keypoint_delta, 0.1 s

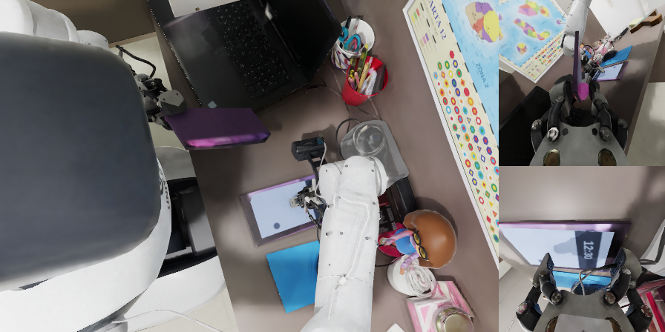R 151 990 81, -13 99 -3, 96 13 23, 111. L -146 827 228, 80 -17 -57, -33 68 -66, 26. Camera 1005, 0 99 16, 100 0 0

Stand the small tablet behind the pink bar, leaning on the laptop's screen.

R472501492503500500493500500 L504489514517468532501512503
